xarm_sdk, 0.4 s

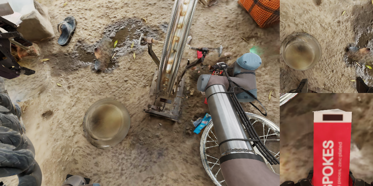R 699 -443 29, 0 0 -100, 21 98 0, 59. L 523 293 523, 14 -7 -99, 93 36 10, 87. Camera 364 -80 845, 28 11 -95, 15 -99 -8
right.set_servo_cartesian([699.2, -443.1, 29.2, -179.9, 0.1, 167.9])
right.set_gripper_position(572)
left.set_servo_cartesian([523.4, 293.4, 523.4, 174.0, 6.7, 110.4])
left.set_gripper_position(844)

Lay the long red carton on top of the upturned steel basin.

right.set_servo_cartesian([695.2, -442.9, 47.8, -179.7, -0.1, 167.9])
right.set_gripper_position(162)
left.set_servo_cartesian([523.2, 293.3, 523.5, 174.1, 6.7, 110.3])
left.set_gripper_position(850)
